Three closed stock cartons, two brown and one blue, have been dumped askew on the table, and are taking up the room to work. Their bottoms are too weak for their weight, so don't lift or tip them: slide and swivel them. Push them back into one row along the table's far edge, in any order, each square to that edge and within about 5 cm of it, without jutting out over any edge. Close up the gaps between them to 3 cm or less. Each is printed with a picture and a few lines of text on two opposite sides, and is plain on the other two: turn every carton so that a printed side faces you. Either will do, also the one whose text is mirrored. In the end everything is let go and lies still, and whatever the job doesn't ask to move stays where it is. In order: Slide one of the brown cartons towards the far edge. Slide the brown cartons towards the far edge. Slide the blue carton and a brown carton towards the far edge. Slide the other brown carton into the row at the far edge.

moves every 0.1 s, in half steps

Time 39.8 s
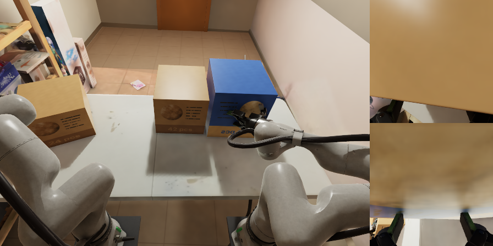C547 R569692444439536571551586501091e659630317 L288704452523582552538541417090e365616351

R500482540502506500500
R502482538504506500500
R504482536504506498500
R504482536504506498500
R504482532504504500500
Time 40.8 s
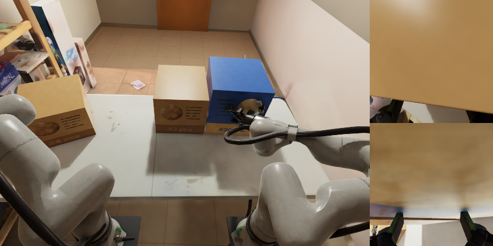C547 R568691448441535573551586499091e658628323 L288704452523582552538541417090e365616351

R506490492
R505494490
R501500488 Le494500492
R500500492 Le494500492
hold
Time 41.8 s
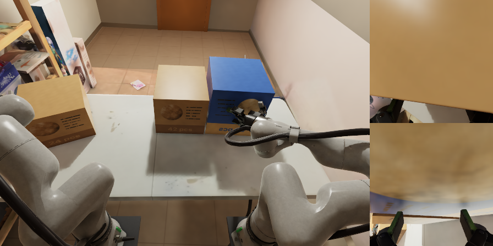C547 R568690446442535574551586500091e658628320 L288704452523582552538541417090e365616350

hold
hold
hold
hold
R511504489 L510502507
R519508475502502500500 L519506513
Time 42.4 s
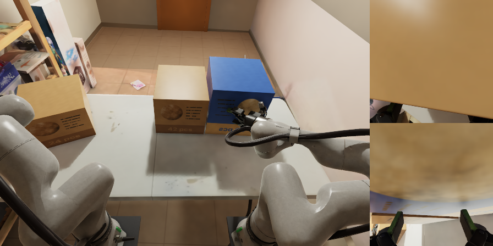C547 R569690445443535574551586500091e659628318 L289704453524582552538541417090e365616350

R544514466504504500500 L519504511
R558516469506504500500 L516496507
R551514483506502500500 L512492503
R549516491506502500500 L516492505
R552518495506504500500 L518492509
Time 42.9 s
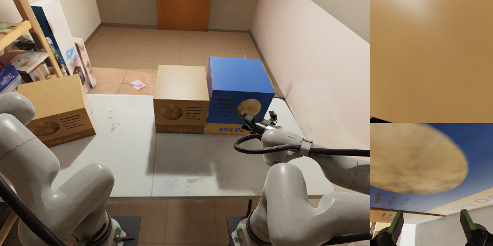C547 R583695439446532578552585501091e661636303 L290704454522583552538542417090e366614350

R556520497504506502500 L519490511
R558518499506504502500 L523488513
R560518507506504500500 L529486516
R547516511 L527486516
R535512514504502500500 L529488518
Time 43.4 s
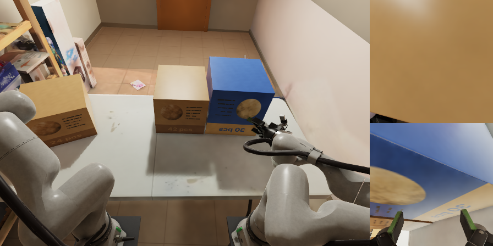C547 R598700440449529581552586501091e660646293 L292703455522583551538541417090e367612351

R533508522 L531490520502504498500
R525506525 L537490522
R507502524 L541490524
R495490522 L541488522500504496500
R501488524 L539488522500506496500
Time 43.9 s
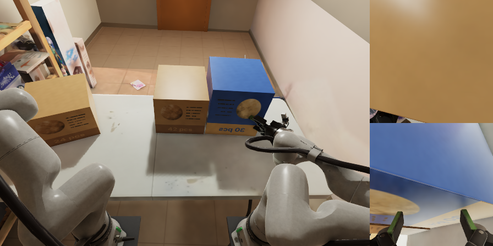C547 R601700445450528582552586502091e660648295 L297702459523583551536542416090e369610352

R505488522 L543488524502506496500
R503490520 L545490526502506496500
R503490524 L549492527502506496500
R504490528 L549494527500506498500
R506488530 L551494527
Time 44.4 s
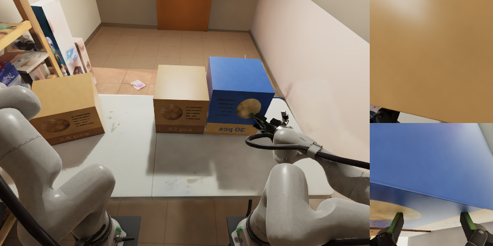C547 R602699448449529581552586501091e661647298 L304701463525583550532542415090e371609353

R508488532 L553496527500506496500
R506488528 L555496525502506496500
R505488526 L553496525502506496500
R505490520 L553496525500506498500
R503490518 L555496525500506496500
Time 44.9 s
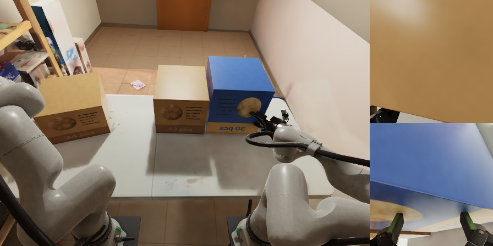C547 R602699450449529581552586501091e661647299 L313701468527583549529542414090e374607355

R502490502 L555496525500506496500
R501490486 L551496523500506496500
R500490460 L553496523500506498500
R499494438 L555496523500506498500
R500500426 L557498521500506496500
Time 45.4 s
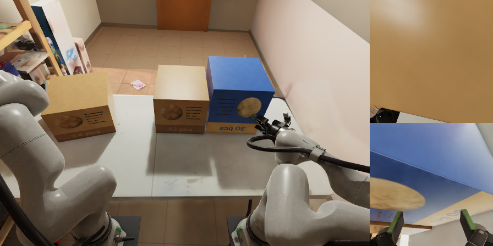C547 R602698442450528582551586502091e660646291 L322701473529583548525542412090e377606357

R498498430 L555498521500506496500
R495498442 L553498519500506496500
R497498454 L555496519500506496500
R498500470 L557496521500506496500
R499500482 L557496519500506498500
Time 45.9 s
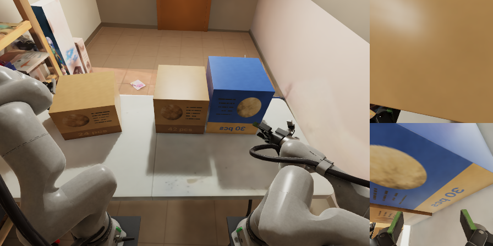C547 R602698430450528582551586502091e656645277 L331701477532583546521541412090e379605358

R498498494 L555498519
L555498517500504496500
L557498517500506496500
L557498517500506496500
L557496517500506496500
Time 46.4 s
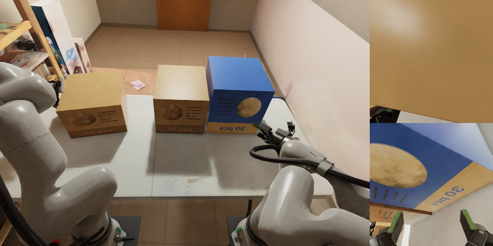C547 R602698429450528582551586502091e655645276 L340701481534583545518542411090e382604360

L559496517500506496500
L557496515500506496500
L557498515500506498500
L557498515
L557498513500506498500
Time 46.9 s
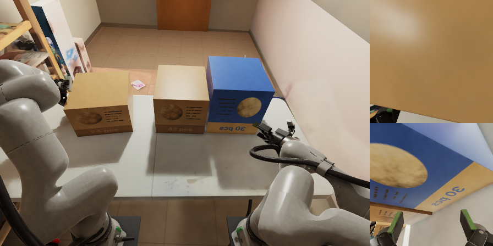C547 R601698429450528582552586502091e655645276 L350701484535583544514542410090e384603361

L557496513500506496500e506492498
L557496511500506496500
L555498511500506496500
L555498511
L559498511500506498500
